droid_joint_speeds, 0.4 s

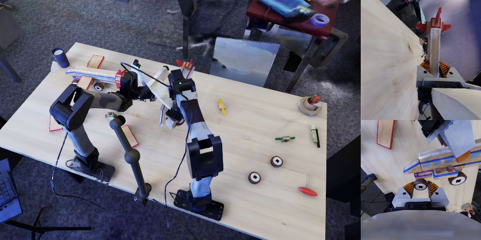R joints 33 91 89 -76 -2 -41, 269 -71 179, 14 12 -98, 95 -29 10, 51. L joints -16 95 44 39 43 -63, 394 0 191, 49 -86 -15, -21 -29 93, 31. Camera -246 -248 1037, 51 17 -85, 32 -95 0

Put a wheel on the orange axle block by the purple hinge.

[0.02, -0.02, -0.08, 0.10, 0.01, 0.00, 0.90, 0.00, 0.00, 0.01, 0.01, 0.03, -0.05, 1.00]
